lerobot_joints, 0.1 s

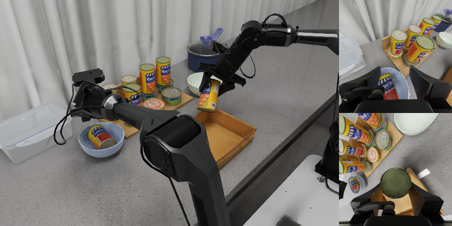R joints 34 93 -87 -4 62 74, 359 -92 134, 43 15 -89, -56 -73 -39, 54. L joints 2 111 -98 -45 52 50, 520 195 118, 58 -51 -64, -57 -81 12, 67. Camera -145 590 623, 58 -58 -57, -71 -71 0
{"right_j1.pos": 33.6, "right_j2.pos": 92.6, "right_j3.pos": -87.1, "right_j4.pos": -4.4, "right_j5.pos": 61.6, "right_j6.pos": 74.3, "right_grip.pos": 54, "left_j1.pos": 2.2, "left_j2.pos": 111.3, "left_j3.pos": -98.0, "left_j4.pos": -45.0, "left_j5.pos": 51.6, "left_j6.pos": 50.2, "left_grip.pos": 67}

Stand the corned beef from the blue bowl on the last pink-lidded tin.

{"right_j1.pos": 30.7, "right_j2.pos": 93.7, "right_j3.pos": -92.7, "right_j4.pos": -0.4, "right_j5.pos": 58.4, "right_j6.pos": 57.7, "right_grip.pos": 13, "left_j1.pos": -0.6, "left_j2.pos": 108.3, "left_j3.pos": -96.5, "left_j4.pos": -26.9, "left_j5.pos": 49.9, "left_j6.pos": 30.1, "left_grip.pos": 68}
